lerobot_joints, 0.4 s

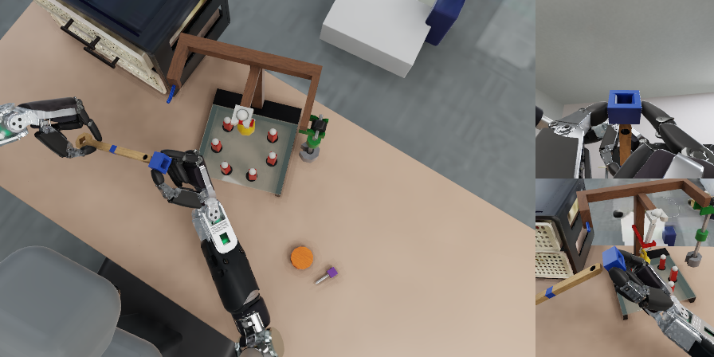R joints -45 -14 34 -90 -57 -18 9, 360 21 258, -2 67 74, 100 3 0, 28, tips 23 21 161, 9 60 150, -2 34 79, -16 33 80, -26 24 71. L joints -48 71 -34 -109 32 36 -22, 356 170 185, -1 -61 -79, 100 1 -1, 12, tips -23 31 158, -10 52 146, 2 34 81, 17 32 80, 27 23 72. Camera 226 -231 1097, 21 8 -97, 39 -92 1
{"right_j1.pos": -44.8, "right_j2.pos": -14.1, "right_j3.pos": 33.7, "right_j4.pos": -90.1, "right_j5.pos": -57.2, "right_j6.pos": -17.5, "right_j7.pos": 9.2, "right_grip.pos": 27, "right_thumb_x.pos": 22.8, "right_thumb_y.pos": 21.4, "right_thumb_z.pos": 160.6, "right_index_x.pos": 9.2, "right_index_y.pos": 59.8, "right_index_z.pos": 149.9, "right_middle_x.pos": -1.9, "right_middle_y.pos": 33.9, "right_middle_z.pos": 79.3, "right_ring_x.pos": -16.1, "right_ring_y.pos": 33.2, "right_ring_z.pos": 79.7, "right_little_x.pos": -25.7, "right_little_y.pos": 24.4, "right_little_z.pos": 71.3, "left_j1.pos": -48.3, "left_j2.pos": 70.5, "left_j3.pos": -33.9, "left_j4.pos": -108.6, "left_j5.pos": 32.3, "left_j6.pos": 36.1, "left_j7.pos": -22.5, "left_grip.pos": 12, "left_thumb_x.pos": -23.5, "left_thumb_y.pos": 30.6, "left_thumb_z.pos": 158.5, "left_index_x.pos": -10.1, "left_index_y.pos": 52.3, "left_index_z.pos": 146.0, "left_middle_x.pos": 1.5, "left_middle_y.pos": 33.8, "left_middle_z.pos": 80.7, "left_ring_x.pos": 17.0, "left_ring_y.pos": 32.3, "left_ring_z.pos": 80.3, "left_little_x.pos": 26.5, "left_little_y.pos": 23.4, "left_little_z.pos": 71.8}

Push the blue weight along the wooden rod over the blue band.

{"right_j1.pos": -45.9, "right_j2.pos": -13.1, "right_j3.pos": 34.0, "right_j4.pos": -88.1, "right_j5.pos": -57.4, "right_j6.pos": -17.9, "right_j7.pos": 10.6, "right_grip.pos": 0, "right_thumb_x.pos": 22.7, "right_thumb_y.pos": 21.1, "right_thumb_z.pos": 160.7, "right_index_x.pos": 9.2, "right_index_y.pos": 59.9, "right_index_z.pos": 149.9, "right_middle_x.pos": -1.9, "right_middle_y.pos": 33.9, "right_middle_z.pos": 79.2, "right_ring_x.pos": -16.1, "right_ring_y.pos": 33.2, "right_ring_z.pos": 79.7, "right_little_x.pos": -25.7, "right_little_y.pos": 24.4, "right_little_z.pos": 71.3, "left_j1.pos": -48.3, "left_j2.pos": 70.5, "left_j3.pos": -33.9, "left_j4.pos": -108.6, "left_j5.pos": 32.3, "left_j6.pos": 36.1, "left_j7.pos": -22.5, "left_grip.pos": 0, "left_thumb_x.pos": -23.5, "left_thumb_y.pos": 30.3, "left_thumb_z.pos": 158.6, "left_index_x.pos": -10.1, "left_index_y.pos": 52.3, "left_index_z.pos": 146.0, "left_middle_x.pos": 1.5, "left_middle_y.pos": 33.8, "left_middle_z.pos": 80.7, "left_ring_x.pos": 17.0, "left_ring_y.pos": 32.3, "left_ring_z.pos": 80.3, "left_little_x.pos": 26.5, "left_little_y.pos": 23.4, "left_little_z.pos": 71.8}
